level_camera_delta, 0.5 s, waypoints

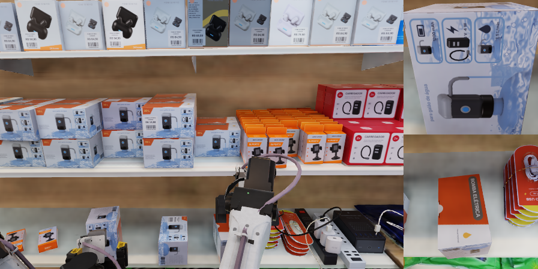R 107 369 594, 0 54 84, 100 1 0, 94. L -290 506 622, -19 1 98, 98 1 19, 94. Camera 577, 0 26 96, 100 0 0

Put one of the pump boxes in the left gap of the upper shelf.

L500504525500502500500
